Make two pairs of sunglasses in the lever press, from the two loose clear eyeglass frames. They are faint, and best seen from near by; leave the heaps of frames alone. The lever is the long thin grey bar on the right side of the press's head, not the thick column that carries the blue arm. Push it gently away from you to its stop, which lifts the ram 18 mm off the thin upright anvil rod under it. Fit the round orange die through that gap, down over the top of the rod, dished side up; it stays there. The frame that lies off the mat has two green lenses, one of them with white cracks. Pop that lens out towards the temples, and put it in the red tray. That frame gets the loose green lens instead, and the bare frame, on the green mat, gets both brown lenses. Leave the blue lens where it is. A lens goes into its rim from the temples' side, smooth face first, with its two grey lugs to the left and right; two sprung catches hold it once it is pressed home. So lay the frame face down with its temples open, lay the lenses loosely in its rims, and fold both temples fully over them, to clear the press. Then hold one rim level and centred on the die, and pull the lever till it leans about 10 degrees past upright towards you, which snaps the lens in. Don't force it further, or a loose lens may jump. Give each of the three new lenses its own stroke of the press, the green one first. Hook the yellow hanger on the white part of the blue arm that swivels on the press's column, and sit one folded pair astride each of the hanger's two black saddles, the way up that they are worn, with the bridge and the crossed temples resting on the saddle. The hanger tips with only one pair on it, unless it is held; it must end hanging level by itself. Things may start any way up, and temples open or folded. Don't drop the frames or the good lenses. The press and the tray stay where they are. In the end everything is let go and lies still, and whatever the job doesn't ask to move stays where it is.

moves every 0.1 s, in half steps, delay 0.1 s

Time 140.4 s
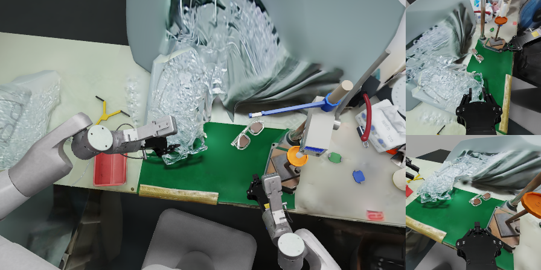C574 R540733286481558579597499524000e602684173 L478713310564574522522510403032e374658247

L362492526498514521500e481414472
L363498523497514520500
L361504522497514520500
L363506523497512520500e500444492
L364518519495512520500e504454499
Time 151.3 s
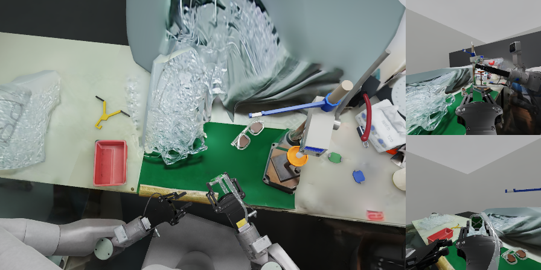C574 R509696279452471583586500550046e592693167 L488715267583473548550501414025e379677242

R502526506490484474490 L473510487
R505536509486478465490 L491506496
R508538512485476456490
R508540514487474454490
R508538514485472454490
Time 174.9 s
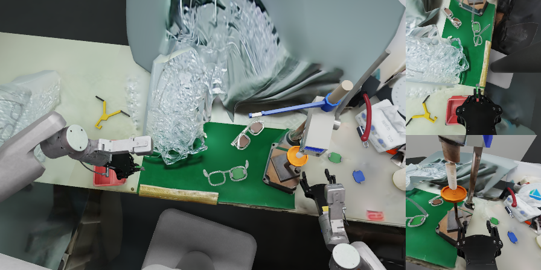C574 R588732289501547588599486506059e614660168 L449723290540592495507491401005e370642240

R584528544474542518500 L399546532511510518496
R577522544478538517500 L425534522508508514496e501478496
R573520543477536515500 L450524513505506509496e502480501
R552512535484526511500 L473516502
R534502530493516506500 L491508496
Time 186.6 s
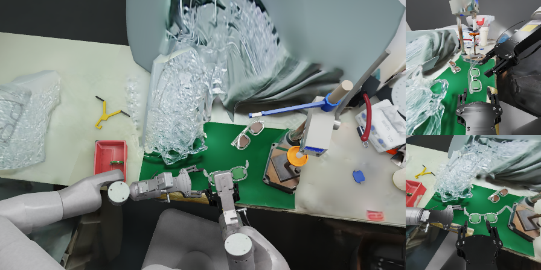C574 R514729280489570570598496519057e578704184 L502743284594528519520501402061e382675249

hold
hold
hold
L516510504499498502500
L531520508
L538520510501498502500
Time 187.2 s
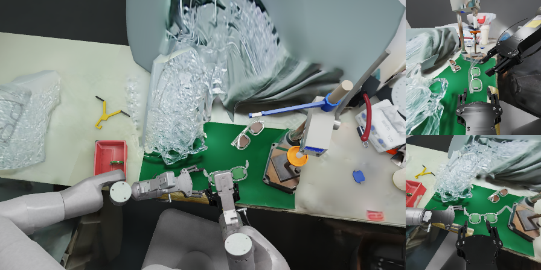C574 R514729280489570570598496519057e578704184 L504745284593530520520500402061e383677249

L535520513
L527516507
L518512505
L507512502498500501460
L500500500500500500460
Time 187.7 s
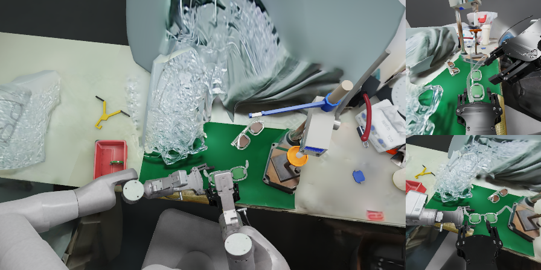C574 R514729280489570570598496519057e578704184 L511747286594529520521501402055e388683251

L500500500500500500460
L498504499500500500469
L499504498500500500477
L499504498498500501477
L499504498498500501477
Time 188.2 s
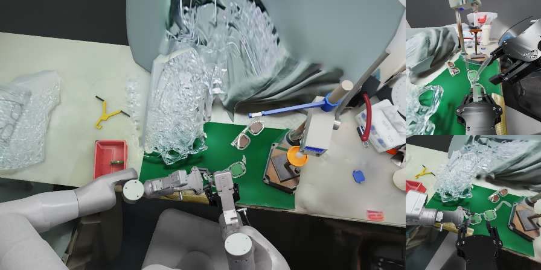C574 R514729280489570570598496519057e578704184 L511747287594528520521501402023e388683251

L501504504501500502507
L505504509
L508504512
L506504515
L505504517
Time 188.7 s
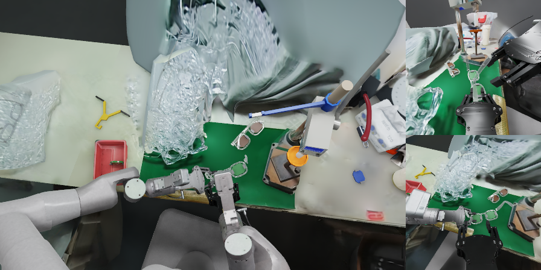C574 R514729280489570570598496519057e578704184 L513747288594528520520501402024e389684251

L503504518
L501504512498498501538
L498504507498500501538
L499502504501500502527
L499498504500500500509
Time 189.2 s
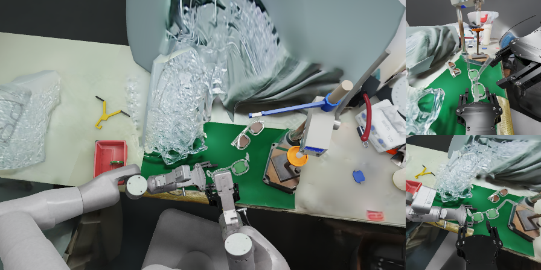C574 R514729280489570570598496519057e578704184 L513748290594529520520501402056e390685252

hold
hold
hold
hold
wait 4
R518502503502496501460 L501500498501490502500
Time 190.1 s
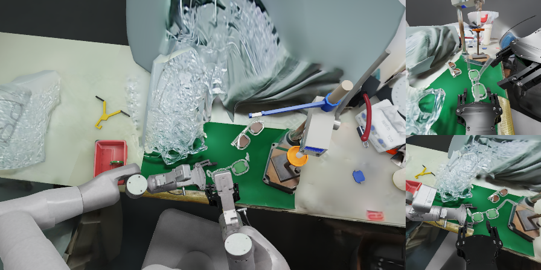C574 R514729280489570570598496519057e580703183 L513748290594529520520500402061e390685252

R538506508506494500460 L502500493501482502500
R579510521512494497460 L505502480498480501500
R597514526516490497475 L502504479496476501500
R602506537517488495489 L504506478496484501500
R593500541513486494500 L505508480498492499500
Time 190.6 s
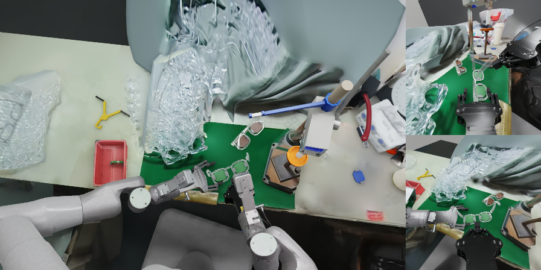C574 R525731284480563575596498528000e595693181 L513747290588530536538501407061e389686249

R582486561513486494500 L502512491
R574482576512486492500 L502514491
R555484567510490493500 L500516492
R542488552508496493500e503496516 L495518491
R520494527e498504507 L495518491
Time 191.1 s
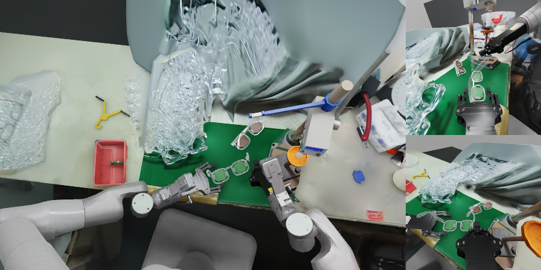C574 R541729298473557577592491539000e606681183 L514747289588527539540501408061e390688248

R507498510 L495518491
L493518492
L495518491
L495518491
L493518492
L495518491
L495518491
L493518492
L495518491
L495518491
L493518492
L495518491
L495518491
L493518492
L493518492495502510500
L491516490492502517500
L491508492493502519500
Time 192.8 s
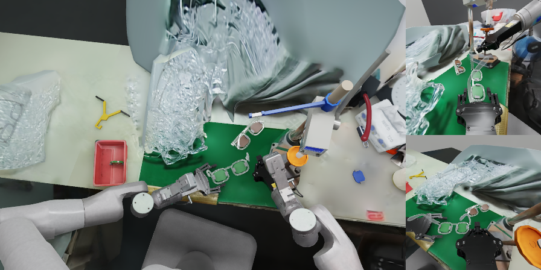C574 R543728300473557578592490539000e606682184 L514748288587532538540500408061e390687248

L496498495492502517500
L497502497495502510500
L498506499
L499508498
L500506500
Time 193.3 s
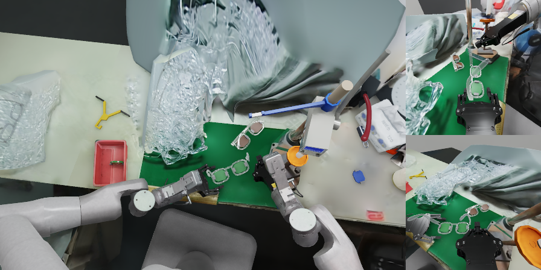C574 R543728300473557578592490539000e606682184 L513749288584541535538500408061e389685250

L498506499
L498506499
L499506498
L499506498
L498506499
L498506499
L498504499
L498504499
L498504499
L499504498
L499504498
L498504499
L498504499
L498504499
L498504499
hold
L500506500
L502508501
L502508499
L498508499
L496508499
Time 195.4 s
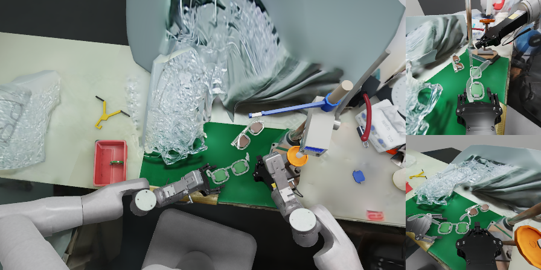C574 R543728300473557578592490539000e606682184 L514749288584540535538500408062e389686250

L498508499
L498508499
L496508499
L495508497
L495508497
L495508497
L495508497
L495508497
L495508497
L495508497
L495508497
L495508497
L495506497
L495502497
L495504497
L498504499
L498504499499500502460
L498504499499500502460
L497504497499500502460
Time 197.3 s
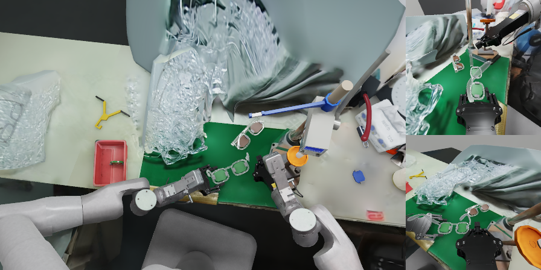C574 R543728300473557578592490539000e606682184 L514749288584541535538501408047e389686250

L497504497499500502460
L497504497498500501460
L497504497500500500460
L497504497
L497504497
L497504497
L497504497
L497504497
L497504497
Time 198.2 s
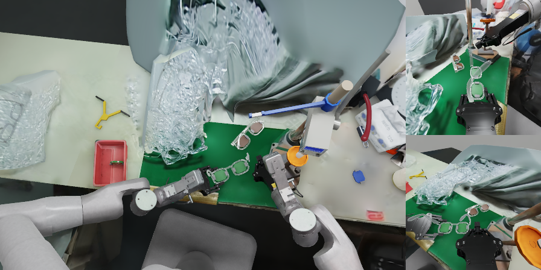C574 R543728300473557578592490539000e605682184 L514749288584541535539501408044e389686250

L497504497
L497504497
L497504497
L497504497
L497504497
L497504497
L497504497
R494500516 L497504497
R487500533 L497504497
R480498533 L497504497
R479498527 L497504497
R469500507 L497504497
R460500491 L497504497
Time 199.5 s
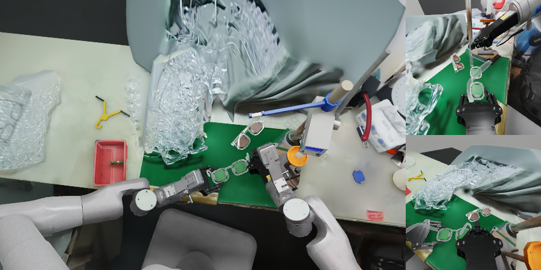C574 R539728306473557578592490539000e602686189 L514749288584541535539501408044e389686250

R441510478 L497504497
R433522472 L497504497
R435538469 L497504497
R442548471 L497504497
R456556479e467530487 L497504497
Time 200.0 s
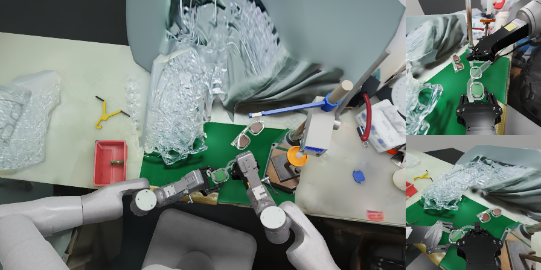C574 R526733301474556579591489539000e596692190 L514749288584541535539501408044e389686250

R468556484e469526486 L497504497
R482548489 L497504497
R489538491 L497504497
R494520495 L497504497
R497508497 L497504497
